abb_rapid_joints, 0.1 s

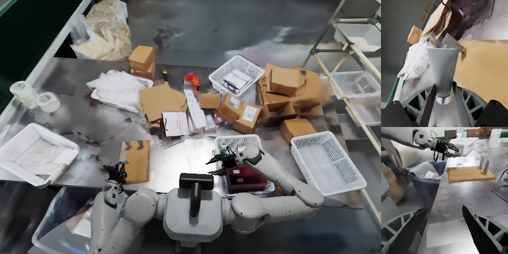R joints -24 -12 2 -114 53 3 57, 275 -78 205, -16 86 -48, 99 13 -11, 59. L joints -25 62 52 -119 13 -10 -8, 294 442 135, 93 4 -37, -30 -53 -79, 27. Camera -164 21 1305, 54 2 -84, 7 -100 2
T_ROB_R: MoveAbsJ [-24.2,-12.4,2.3,-114.4,53.4,2.6,57.5], vmax, fine, tool0;
T_ROB_R: g_MoveTo 59.2;
T_ROB_L: MoveAbsJ [-24.7,62.1,51.5,-119.3,12.9,-9.7,-8.3], vmax, fine, tool0;
T_ROB_L: g_MoveTo 26.8;

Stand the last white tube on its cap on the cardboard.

T_ROB_R: g_MoveTo 60.0;
T_ROB_L: MoveAbsJ [-29.7,72.0,57.7,-118.1,2.7,-7.4,-10.0], vmax, fine, tool0;
T_ROB_L: g_MoveTo 0.0;
